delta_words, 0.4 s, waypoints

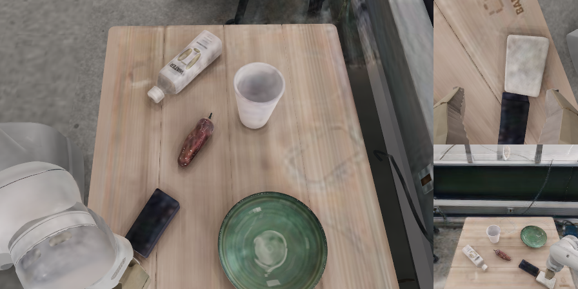R -161 627 86, 2 100 -1, -90 3 43, 108. Camera 731, 0 89 45, 100 0 0

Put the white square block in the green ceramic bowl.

R left 35 down 40 away 5 tipaway 1 cw 4 tipleft 1 close 9
